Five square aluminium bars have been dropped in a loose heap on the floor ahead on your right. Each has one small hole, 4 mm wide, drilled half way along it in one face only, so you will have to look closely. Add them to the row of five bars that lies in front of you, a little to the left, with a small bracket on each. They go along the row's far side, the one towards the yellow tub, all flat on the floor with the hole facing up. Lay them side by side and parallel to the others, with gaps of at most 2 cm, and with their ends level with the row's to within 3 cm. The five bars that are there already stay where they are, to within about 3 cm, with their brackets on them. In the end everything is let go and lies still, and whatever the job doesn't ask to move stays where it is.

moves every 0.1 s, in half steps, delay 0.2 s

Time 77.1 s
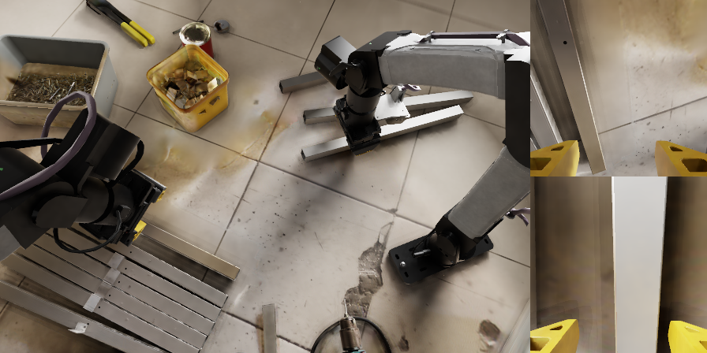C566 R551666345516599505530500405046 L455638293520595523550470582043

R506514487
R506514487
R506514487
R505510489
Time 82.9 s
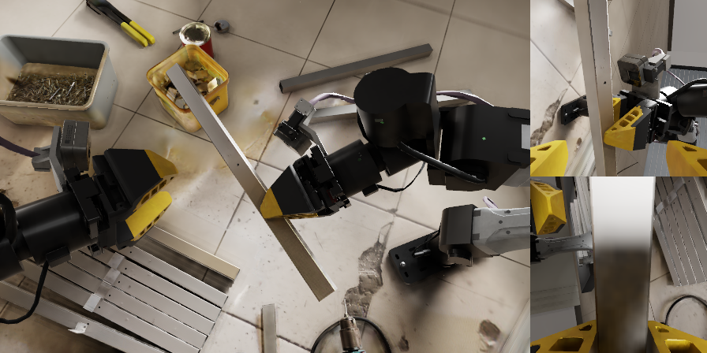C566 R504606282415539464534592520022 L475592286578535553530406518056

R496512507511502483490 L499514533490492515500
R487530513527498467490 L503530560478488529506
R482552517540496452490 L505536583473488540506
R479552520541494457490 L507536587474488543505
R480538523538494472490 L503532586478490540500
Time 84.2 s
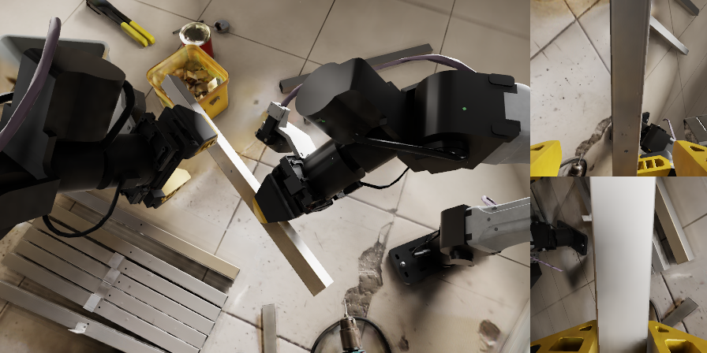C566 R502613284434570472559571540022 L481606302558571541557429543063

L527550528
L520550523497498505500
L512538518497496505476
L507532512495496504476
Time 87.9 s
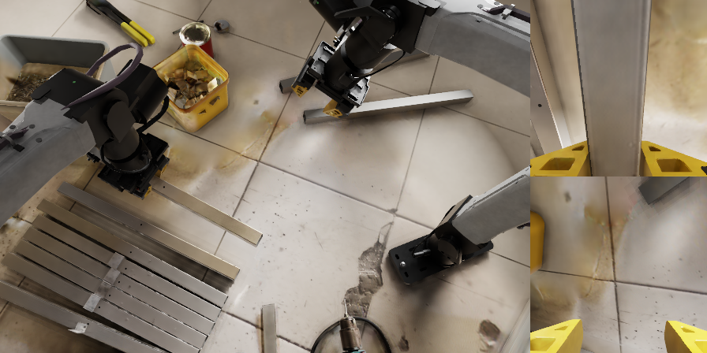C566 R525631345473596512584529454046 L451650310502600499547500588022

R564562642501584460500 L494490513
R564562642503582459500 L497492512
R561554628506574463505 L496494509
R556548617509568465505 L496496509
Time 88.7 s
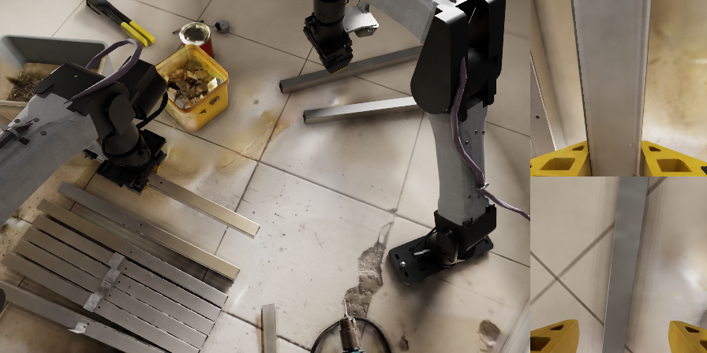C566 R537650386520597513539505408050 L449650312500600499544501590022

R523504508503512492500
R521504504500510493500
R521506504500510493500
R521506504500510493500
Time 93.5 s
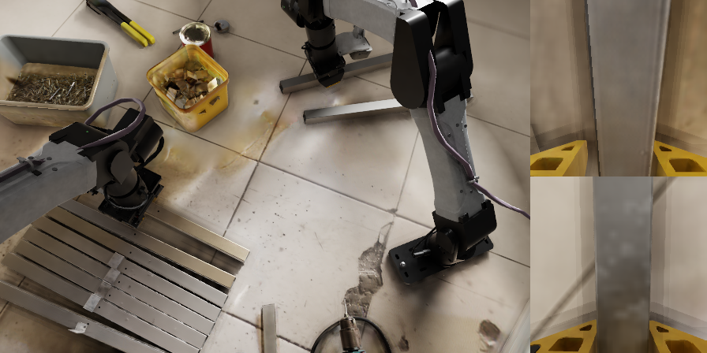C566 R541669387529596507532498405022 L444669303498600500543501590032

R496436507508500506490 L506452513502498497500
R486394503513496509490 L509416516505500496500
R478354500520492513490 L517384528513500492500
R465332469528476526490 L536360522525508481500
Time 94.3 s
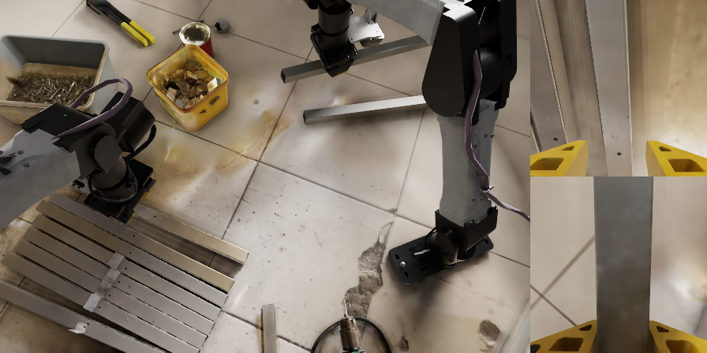C566 R537647378512597521542515410009 L445651301502600506546494589035

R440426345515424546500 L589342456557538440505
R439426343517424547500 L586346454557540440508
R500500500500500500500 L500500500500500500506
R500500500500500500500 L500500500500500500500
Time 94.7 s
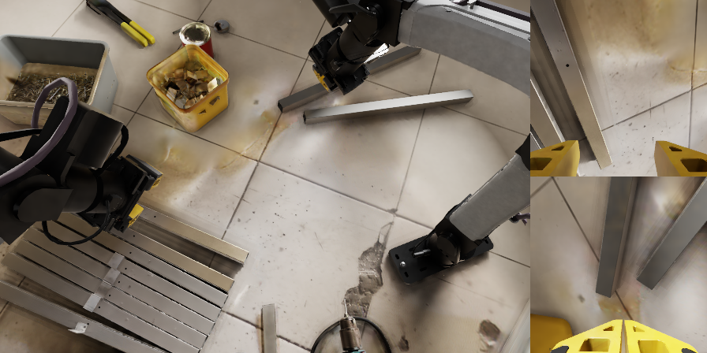C566 R529636354478593529564536432000 L458630297533587536552452571045

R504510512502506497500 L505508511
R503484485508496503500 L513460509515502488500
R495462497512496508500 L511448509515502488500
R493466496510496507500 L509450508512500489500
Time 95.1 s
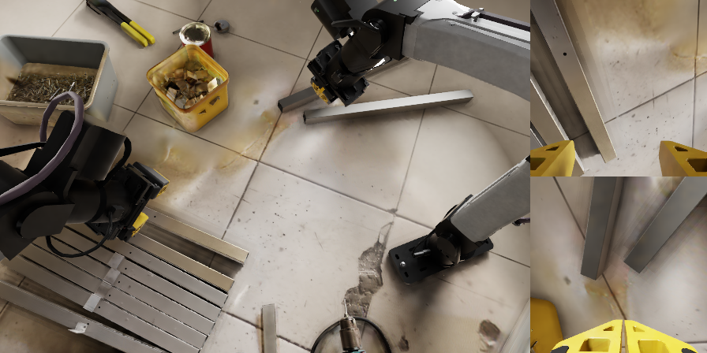C566 R530640355481595525564532430000 L457636296529591531554458573048

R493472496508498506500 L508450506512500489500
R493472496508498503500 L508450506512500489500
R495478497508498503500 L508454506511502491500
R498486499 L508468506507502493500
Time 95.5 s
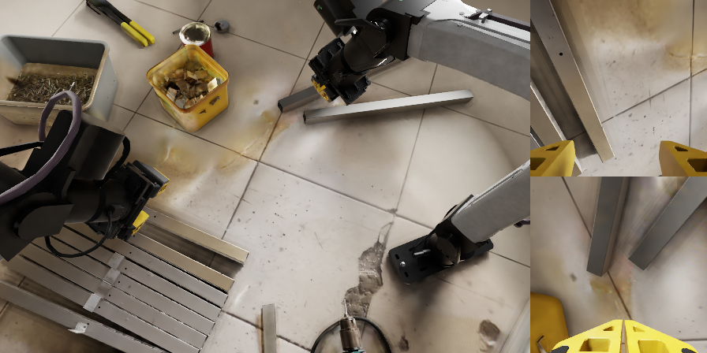C566 R530637355479594527564534431000 L457634296530589533553455572048

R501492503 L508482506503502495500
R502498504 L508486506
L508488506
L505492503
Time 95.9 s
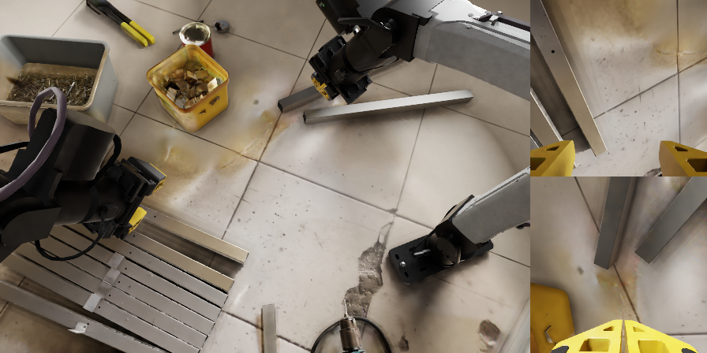C566 R529636354477593529564536432000 L457631296532588535553453571048

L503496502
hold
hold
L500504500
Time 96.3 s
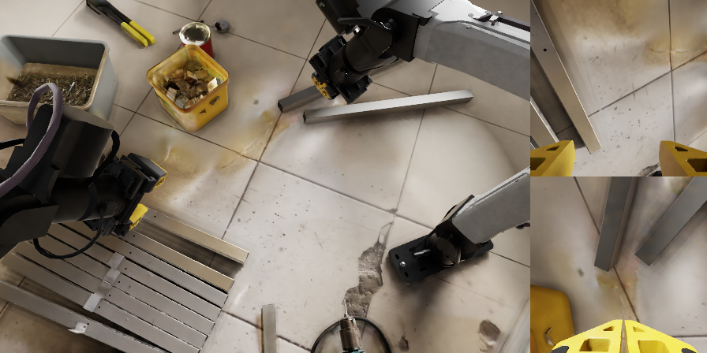C566 R529636354478593529564536432000 L458630297533587536552451570048

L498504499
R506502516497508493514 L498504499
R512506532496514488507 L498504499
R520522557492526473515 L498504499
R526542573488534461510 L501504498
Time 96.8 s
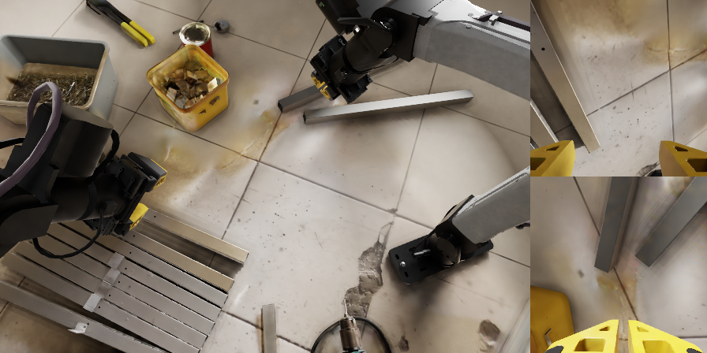C566 R530636355480594529564535431009 L458630297533587536552451570048

R534556593488540449524 L501504498
R542560603493544442517 L498504499
R540554599499538444520 L498504499
R536546589503534449512
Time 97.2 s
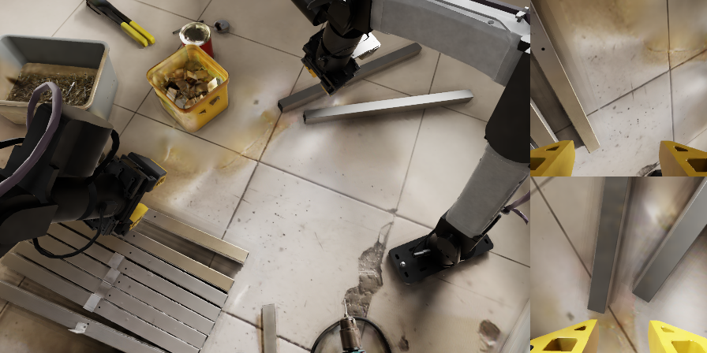C566 R532644366509597521559512420035 L458630297533587536552451570048

R533530570504526462510
R527520557507520471500
R524510536507514483500
R519506522505510489500
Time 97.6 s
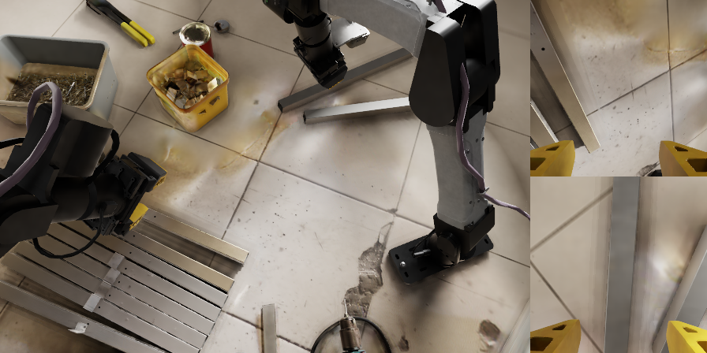C566 R534650377533593518551499414051 L458630297533587536552451570048

R517506514502508494500
R517508511499508494500
R516510508499508494500
R516512508499506494500
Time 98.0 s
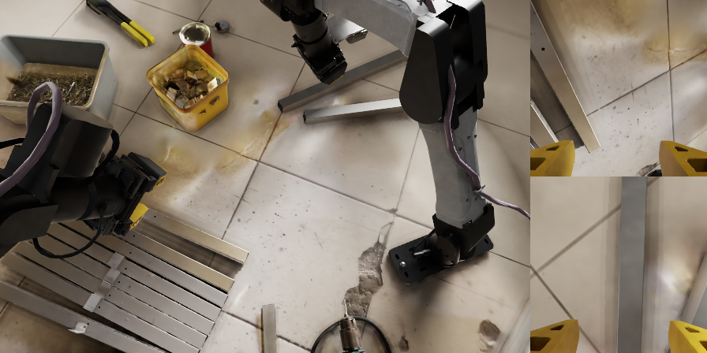C566 R535650379535592520549500413051 L458630297533587536552451570048

R513510506498506496500
R507506504
hold
hold
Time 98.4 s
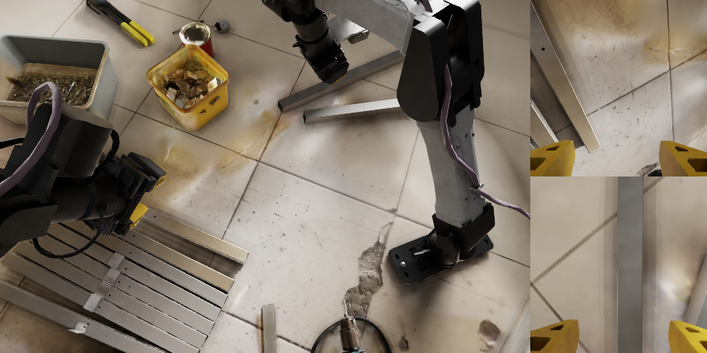C566 R537651380538591518546498411051 L458630297533587536552451570048

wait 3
R501508496502498501500
R503518492
R506542487
R506554484502498501500
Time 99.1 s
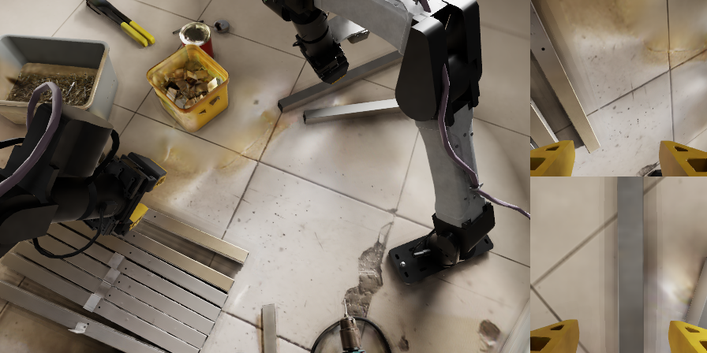C566 R537653380538591518546498411051 L458630297533587536552451570048

R506564487500500500500
R507564486
R504550491
R506544487
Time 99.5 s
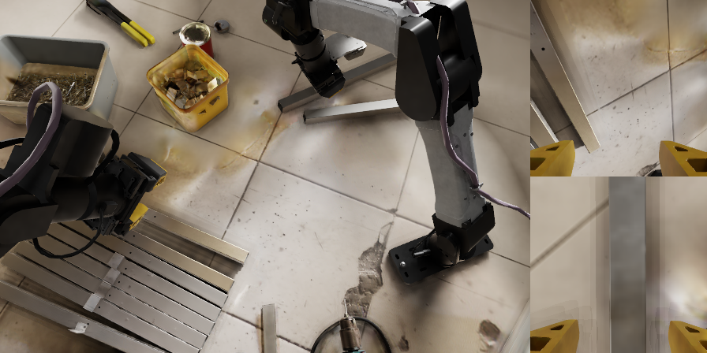C566 R537664379537591519546499411051 L458630297533587536552451570048

R506532487495498497490
R506524487495498497490
R505518489497498498495
R504516491
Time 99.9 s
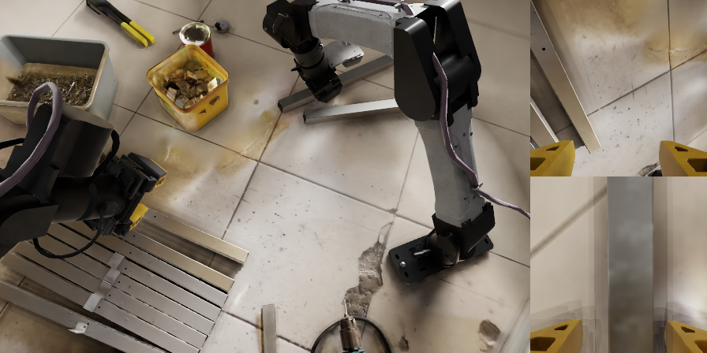C566 R537667379537591519546499411041 L458630297533587536552451570048

R504514491
R504514491
R504510491
R501506496
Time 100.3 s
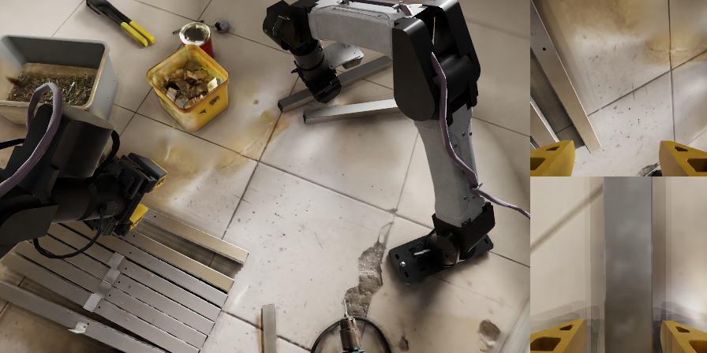C566 R538668378538591518546499411041 L458630297533587536552451570048

R499502497
R499502494
R499502494
R501502496
R499502494
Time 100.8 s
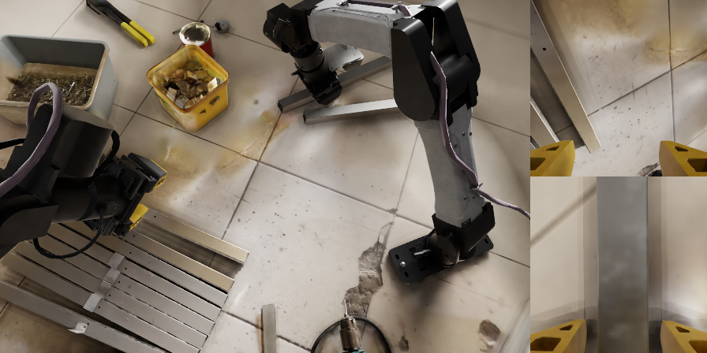C566 R538669378539590519546499411041 L458630297533587536552451570048

R499502494
R498502496
R499502497
R499502497
R498502496
R499502497497500501460 L507488497506502494500
R499502497497500501460 L514474493512506489500
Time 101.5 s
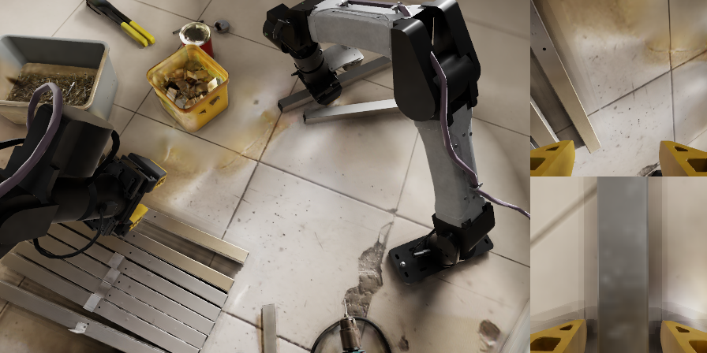C566 R538669378539590519546499411041 L458630297533587536552451570048

R499502497497500501479 L533434483527514475500
R499502497497502501479 L551388471541522460500
R498502499497502501479 L567352458552530451507
L572346450554536447507
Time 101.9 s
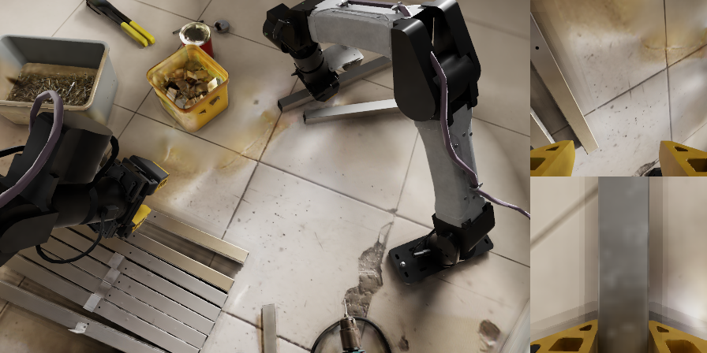C566 R538669379538590519547499412022 L461626296542580542550441563048

L565370450547536455505
R496500502 L555392450539534463500
R493468507502500504490 L539422459529526474500
R489436512506500506490 L529438467522520481500
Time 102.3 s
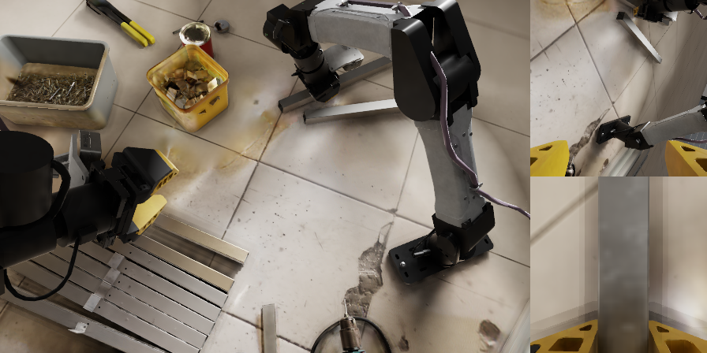C566 R538669378539590518547498412022 L472606291567552553538415536056

R479394505508496510490 L516458477515514488500
R473360504514492512490 L509468482512510493500
R465348469521474526490 L506470484511508495500
R454342440530460542490 L504470486511508495500
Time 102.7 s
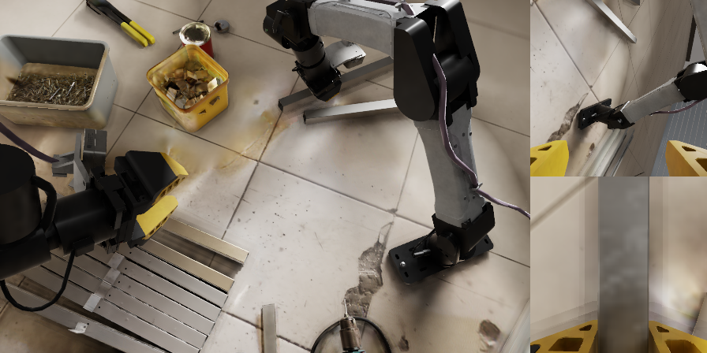C566 R538663374539592510546490412022 L475602289573545552535411529056

R446352394529444553490 L503470488511506495500
R444376371527436557490 L503470488511506495500
R448400359523432556490 L502474489509504497500
R450410356521430555490 L500484493507504497500
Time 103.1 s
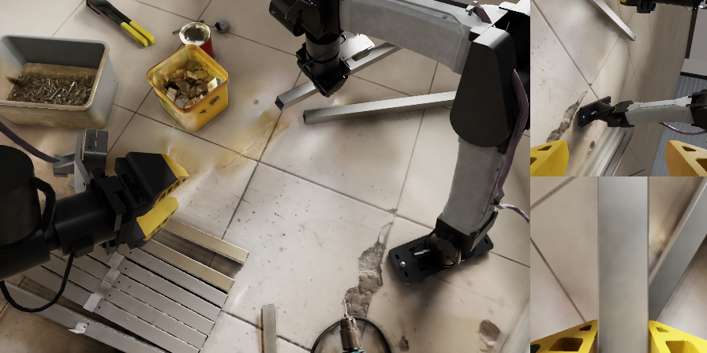C566 R530643360508596527565516425022 L476600288574543551534410527056

R450410356521430558490 L501492498
R450410356523430559490
R450410356522432561490
R449412353520432559490
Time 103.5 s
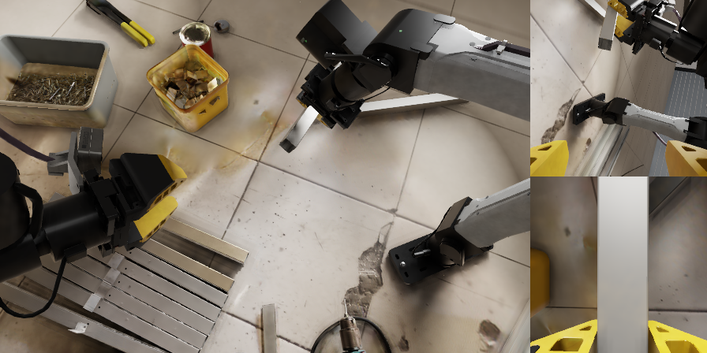C566 R522631335467590531577544454022 L476598287576541551533409523056

R452416357520434559490
R453418358520436559490
R457420360519438558490
R458422358519440558490
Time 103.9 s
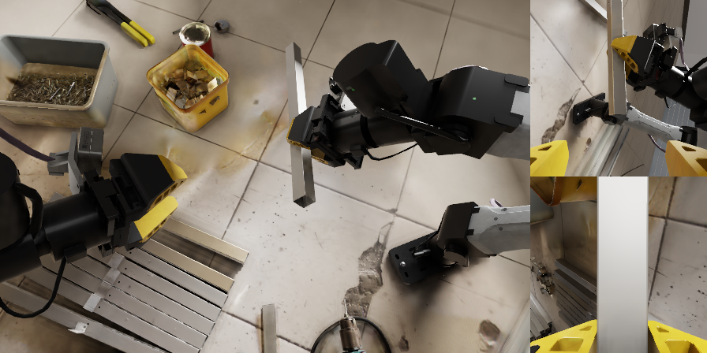C566 R513620311431570518569571487022 L476598287576541551533409523056

R462428373517448554490
R469436388514454548490
R482448423513468535490
R492456447510478528490
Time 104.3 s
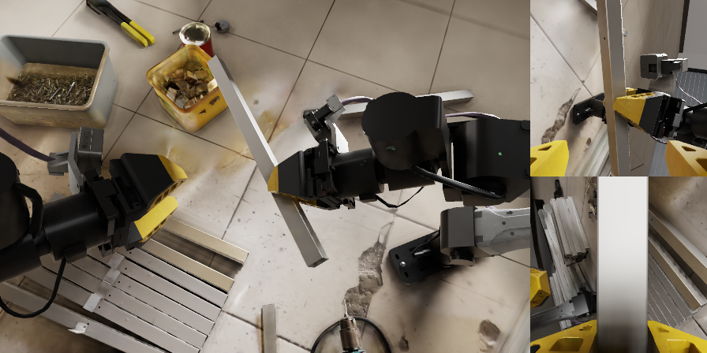C566 R504611289412547496546588511022 L476598287576541551533409523056

R501464474510488521490
R505470489509496516490
R507470497507498514490
R506470499506500513490
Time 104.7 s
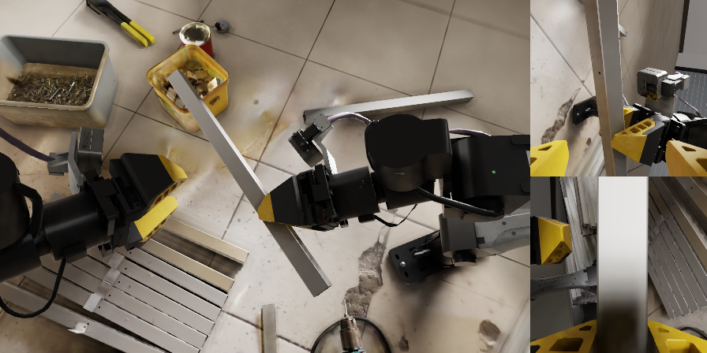C566 R503610283410541488539590517022 L476598287576541551533409523056

R504470501506500513490
R504470501506502513490
R504474501504502512490
R503482502504502508490
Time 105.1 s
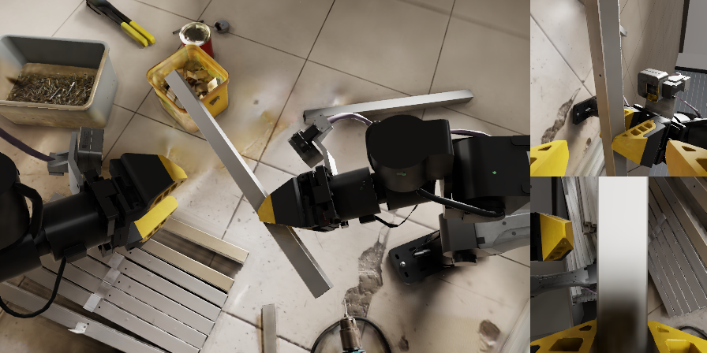C566 R503608282409539487537591518022 L476598287576541551533409523056

R501494506
R499500504
R499500504
hold
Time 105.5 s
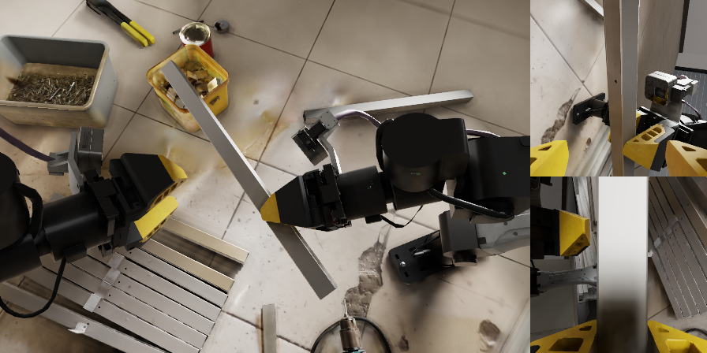C566 R503606282408536487533592519022 L476598287576541551533409523056

hold
hold
hold
hold
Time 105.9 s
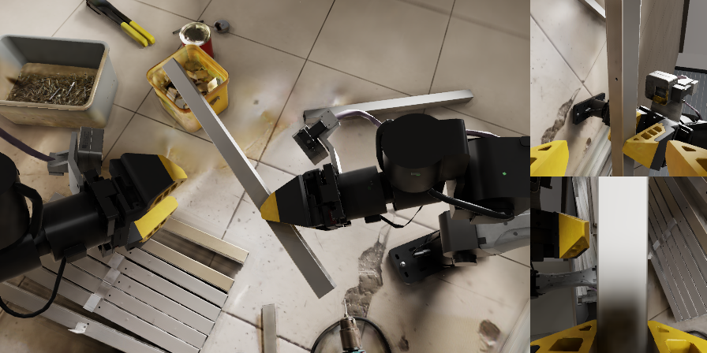C566 R503606282407536489534592520023 L476598287576541551533409523056

R501500503494502506490 L503508502503498492500
R500500507491504511490 L507514504507498486500
R499502504480502523490 L510538507508498477508
R501502498472500532490 L512550508512498472508
R503508495467498531490 L514554504511500469508
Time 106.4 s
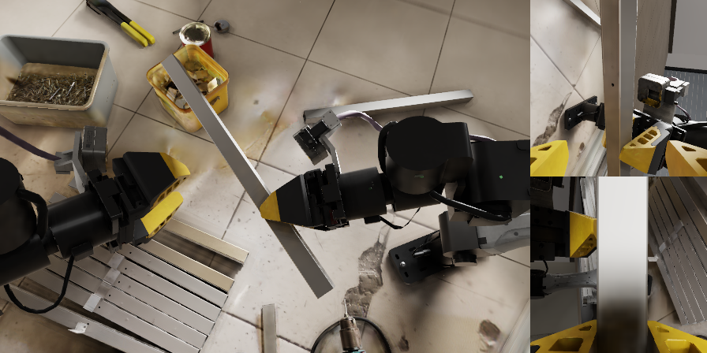C566 R503605282404527489525595518023 L478599290578530554525405516059

R504514491468494527490 L514560504508500470505
R503514492472492517490 L513558502503502478500
R501516496477492509490 L512554501497502486500
R498516496483494501490 L520524506497502491500
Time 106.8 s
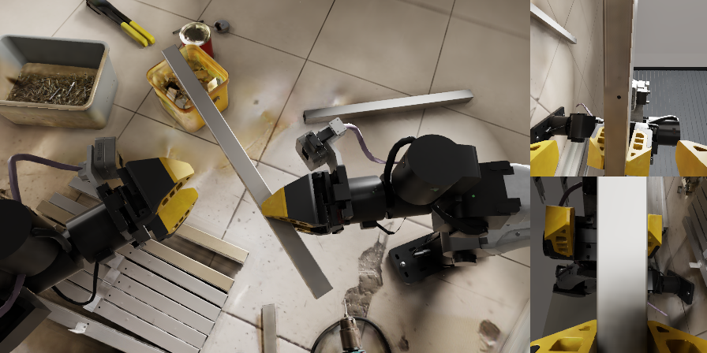C566 R503603282401503487503600506023 L480604292582506558505400502067

R498516496489494495490 L529498514499502494500
R498512499493494496490 L542496521
R499510497495494497490 L550482529
R497510498495496497490 L554476534505500496500
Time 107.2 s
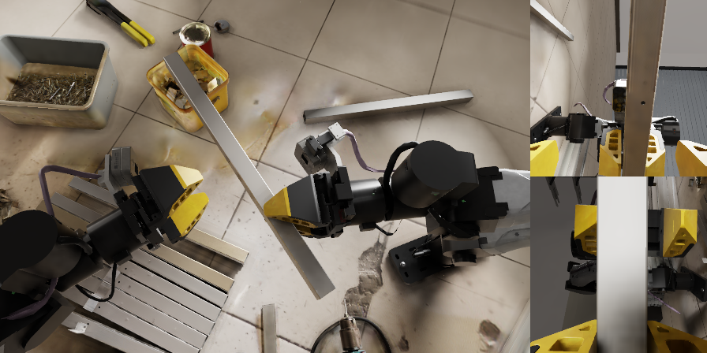C566 R503604282401501486501600501023 L483610293583505556503400504067

R498508496495496497490 L554478538505498496500
R498504499 L544480535505496496500
L536480529504496498500
L523478520504496498473
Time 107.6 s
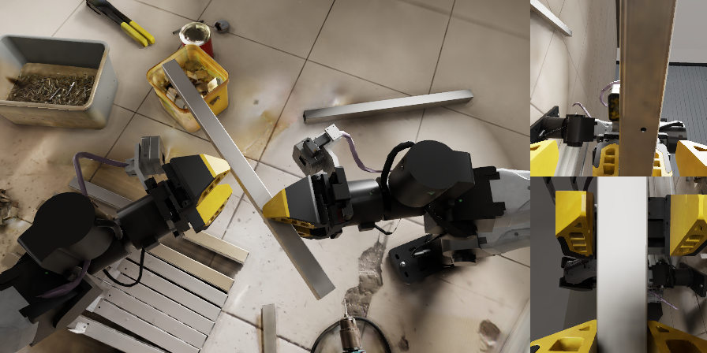C566 R503605282401502484502600498023 L492610297584504554503400504067

L514476514505496496473
L509482511504496498486
L508484510
L508484510
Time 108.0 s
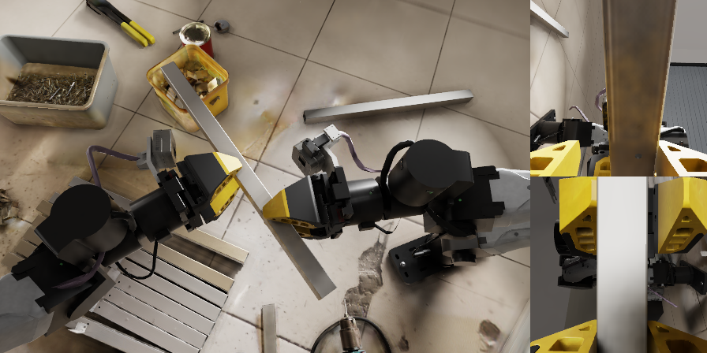C566 R503606281401502484503600498023 L494609299584504555502400503041

L508484510
L506488506
L504492505
L501496503
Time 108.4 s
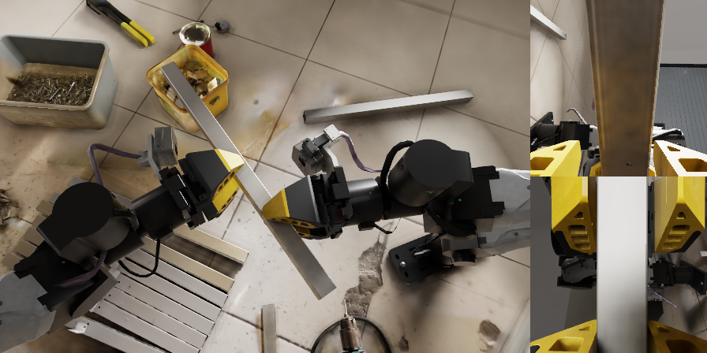C566 R503606281401502484503600498023 L494607299583502555501400502041

hold
hold
hold
L500502500499500502460
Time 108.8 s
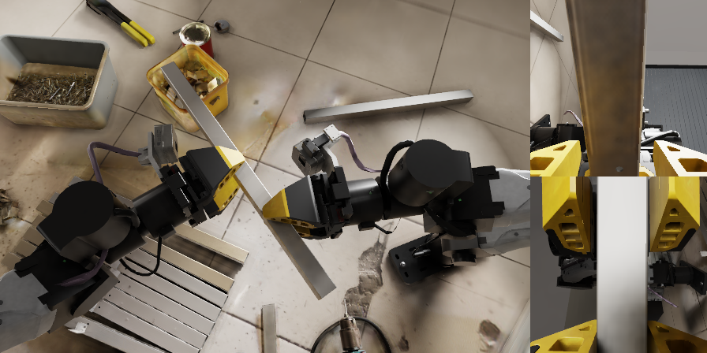C566 R503606282401502484503600498023 L495606300583502556501400502041

L500502500499500502460
L500500500500500500478
L501500498500500500478
R500500500502500501529 L501502498500500500478
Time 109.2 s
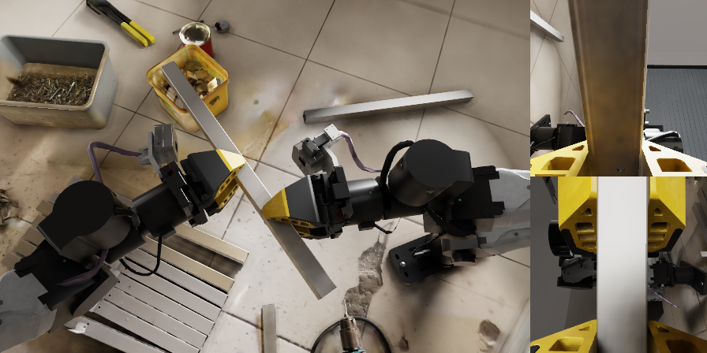C566 R503606282401502484502600498023 L495606300583502556501400502023

R500500500502500501529
R500500500500500500522
hold
R519500511 L473506489496500502490
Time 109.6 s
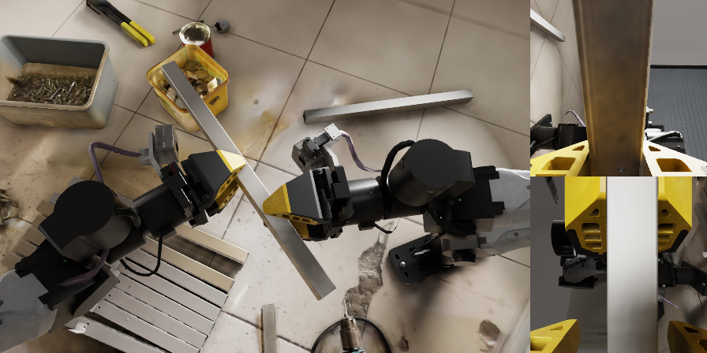C566 R503605282401501484502600498050 L495607300583502556501400502022

R537496520 L448512480495498504490
R566496545497508493500 L430524489477488516490
R583496563492514487500 L419524506465480527490
R579512580483528472500 L424540524455476535490
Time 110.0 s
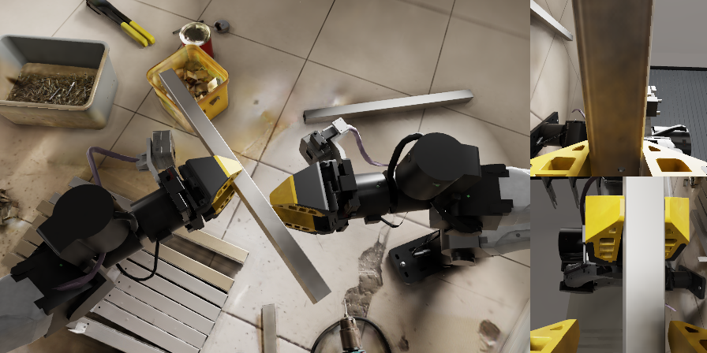C566 R508606287401505489505600498050 L491612298581512557508401510022

R565528582473538461500 L434538538455472535490
R552530588470546456500 L441526545458472534490
R548528597468552454500 L442530548458472537490
R550530606469558453500 L442546550454472539490
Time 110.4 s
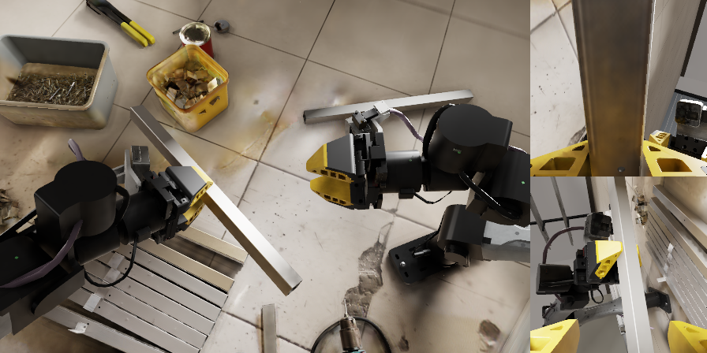C566 R521615301405531507529594482050 L479625299565553554531416544022

R552536609470560451500 L441556549453472541490
R555536612473562451500 L444556551453474541490
R556536614473562451500 L445554550455474542490
R558540618472564448500 L448556549454476544490
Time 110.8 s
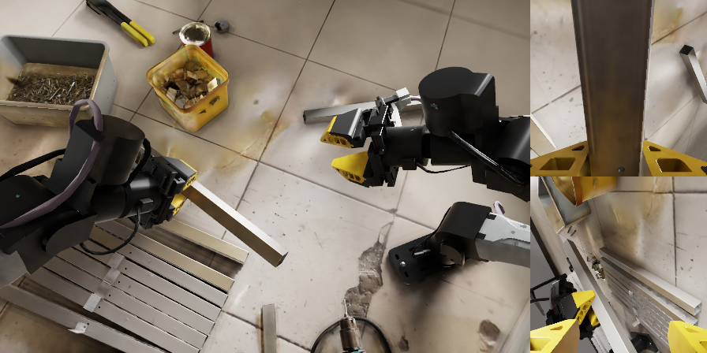C566 R530624318426563524547574453050 L469636303540584537545447572022

R562542619474564446500 L448560549454478544490
R565546618473564443500 L455556549459482540490
R568550618471562442500 L457554546467484535490
R570550619471562442500 L467536535478486526490
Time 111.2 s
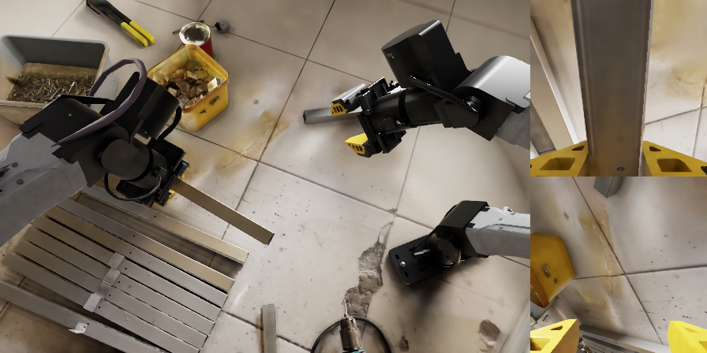C566 R539635335461588526549544424050 L462646308513599510548485586022

R572554618471560439500 L474524528486488517490
R566548607475552444500 L479510520496490509490
R561542599478546449500 L483504515499490504490
R548526573487536462500 L484502509501492503490
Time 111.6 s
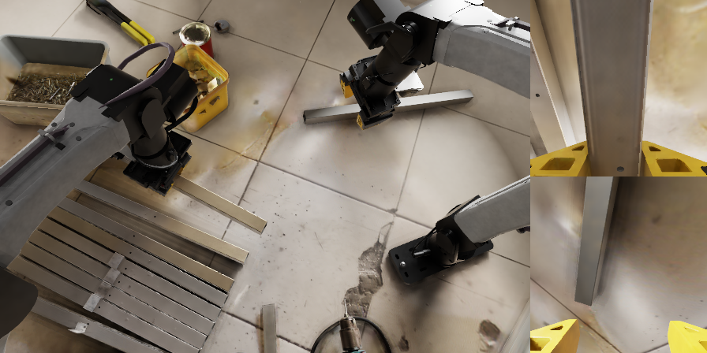C566 R548645351493599513536514408050 L460651312501600499547500588022

R534514557495526472500 L486502507499492502490
R522500532499516483500 L485504504498492503490
R513494521503512488500 L485504504498492503490
R509494511503508492500 L488506504498492503490
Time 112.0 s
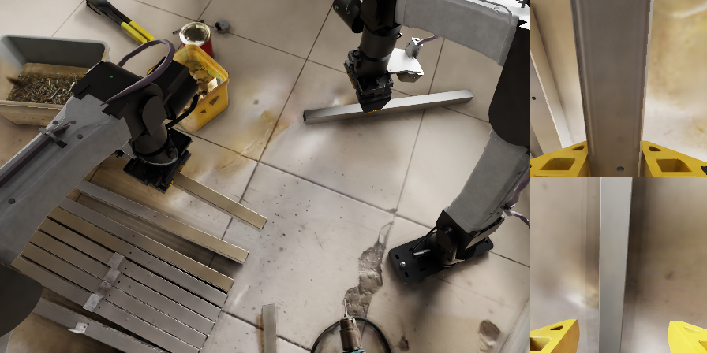C566 R554651362513599501521498402050 L459650313501600500546500589022

R509496508503506492500 L492506502
R507496507503506492500 L497502501
R507496507503506492500
R506498506502504494500
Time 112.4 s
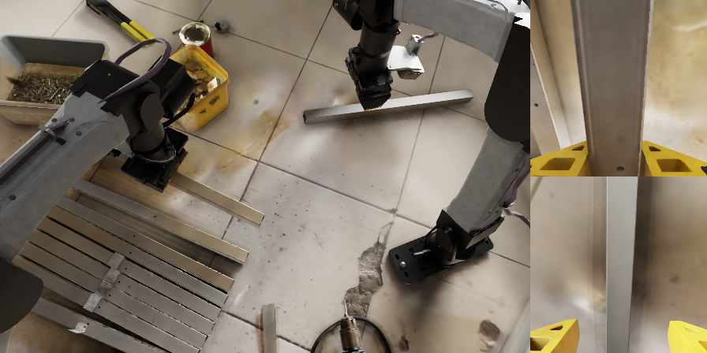C566 R554651363514599501520498402050 L458651313499600499543501590022

R503498502
hold
hold
hold
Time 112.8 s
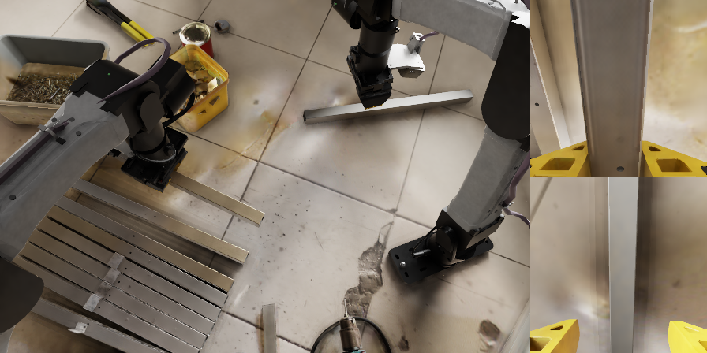C566 R555650363517598501518498402050 L458651313499600499543502590022

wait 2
R499518497 L497510493501500498490
R501534496 L492520487
R503560492497502501500 L483546472501498498490
R505582489 L478548464
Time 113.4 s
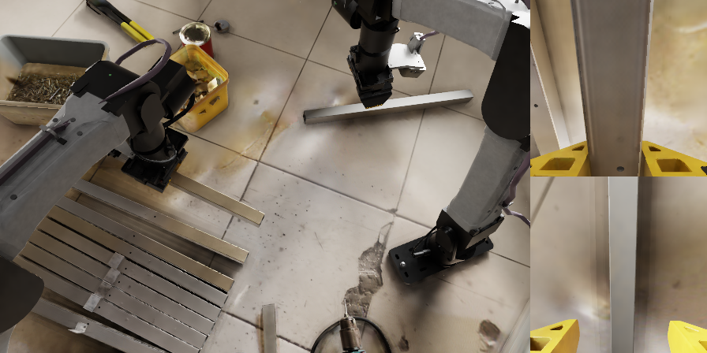C566 R555651364517598502517499402050 L458653313499600498543502590022

R504584486494502498500 L482534469505498496490
R506578484494502498500 L487524479
R506560484 L492518490504498498490
R506550484 L494516491
